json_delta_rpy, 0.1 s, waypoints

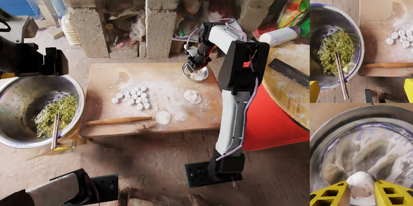R 489 -280 48, 9 0 -100, 37 -93 3, 24. L 273 272 314, 44 -1 -90, 1 -100 1, 94. Camera -10 39 601, 49 -13 -86, -13 -99 7

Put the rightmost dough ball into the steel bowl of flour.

{"right": {"position": {"x": -1.4, "y": -3.7, "z": -7.1}, "rotation": {"roll": -0.2, "pitch": 0.2, "yaw": -1.1}, "grip": 0.24}, "left": {"position": {"x": 0.0, "y": 0.0, "z": 0.1}}}
